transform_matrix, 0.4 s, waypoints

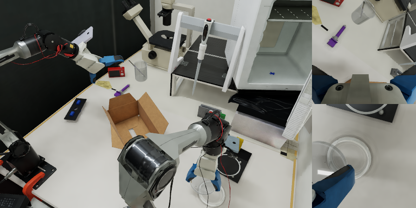R 221 -361 60, 4 0 -100, 14 -99 0, 85. L 425 163 220, 66 -24 -71, 41 -68 61, 45. Camera -208 -416 820, 63 35 -69, 48 -88 -1
right matrix: 0.989 0.145 0.039 0.221 0.145 -0.989 0.003 -0.361 0.039 0.002 -0.999 0.060; gripper: 0.085
left matrix: 0.627 0.408 0.664 0.425 0.696 -0.676 -0.241 0.163 0.351 0.613 -0.708 0.220; gripper: 0.045

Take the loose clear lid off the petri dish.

right matrix: 0.990 0.137 0.035 0.208 0.137 -0.991 0.000 -0.296 0.035 0.005 -0.999 0.057; gripper: 0.073
left gripper: 0.046
